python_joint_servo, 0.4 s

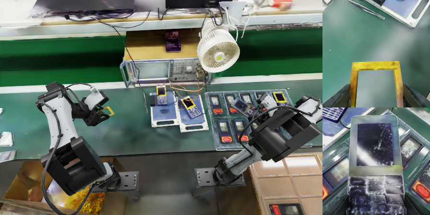R joints -60 96 70 -74 -45 -111, 231 -397 143, 55 46 -70, 70 -71 9, 54. L joints 30 77 65 -73 37 80, 251 258 184, 36 -49 -80, -79 -61 1, 53. Camera -129 16 842, 51 -1 -86, -4 -100 -2
right.servo_j([-1.048, 1.677, 1.216, -1.287, -0.777, -1.946])
right.gripper.move(0.054)
left.servo_j([0.522, 1.347, 1.135, -1.268, 0.643, 1.396])
left.gripper.move(0.053)

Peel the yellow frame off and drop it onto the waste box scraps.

right.servo_j([-1.181, 1.784, 1.290, -1.234, -0.746, -1.865])
right.gripper.move(0.013)
left.servo_j([0.735, 1.425, 1.168, -1.355, 0.559, 1.539])
left.gripper.move(0.051)
